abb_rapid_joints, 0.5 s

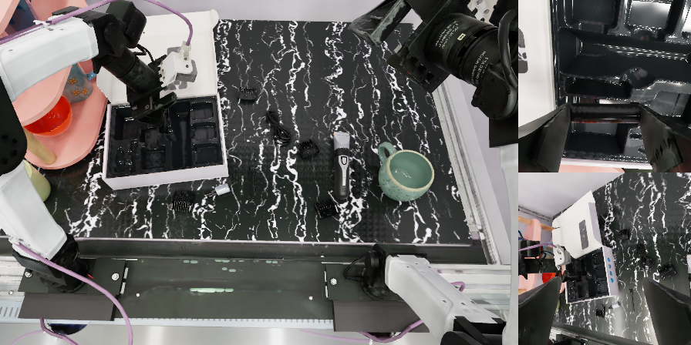R joints -1 57 80 -47 -18 36, 273 -233 391, 87 32 -38, 0 -77 -64, 86. L joints -15 109 86 -55 20 57, 364 173 101, 10 -39 -92, -97 -26 1, 68. Camera -103 -67 724, 45 0 -90, 2 -100 1
T_ROB_R: MoveAbsJ [-0.5,56.9,80.3,-47.2,-18.5,35.6], vmax, fine, tool0;
T_ROB_R: g_MoveTo 86.2;
T_ROB_L: MoveAbsJ [-15.2,109.1,85.9,-54.7,20.3,57.2], vmax, fine, tool0;
T_ROB_L: g_MoveTo 68.3;

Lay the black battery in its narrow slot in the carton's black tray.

T_ROB_L: MoveAbsJ [-14.4,111.2,87.7,-56.1,24.9,63.5], vmax, fine, tool0;
T_ROB_L: g_MoveTo 27.2;
